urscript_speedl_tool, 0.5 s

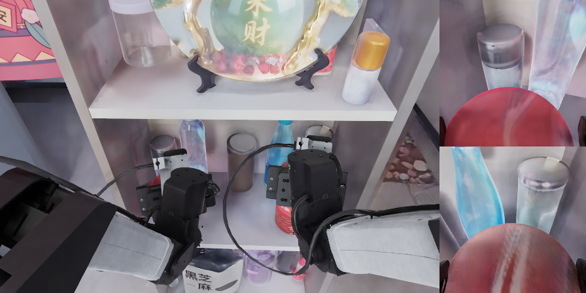R 155 465 428, 17 41 90, 98 -1 -18, 93. L -109 491 434, -21 34 91, 97 0 22, 97. Camera 625, -2 67 74, 100 3 0

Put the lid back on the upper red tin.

speedl(in_tool([-0.016, 0.001, 0.007, 0.00, -0.01, -0.01]), a=5) # right
rq_move(41) # right
speedl(in_tool([-0.001, 0.000, 0.000, 0.00, 0.00, 0.00]), a=5) # left
rq_move(1) # left
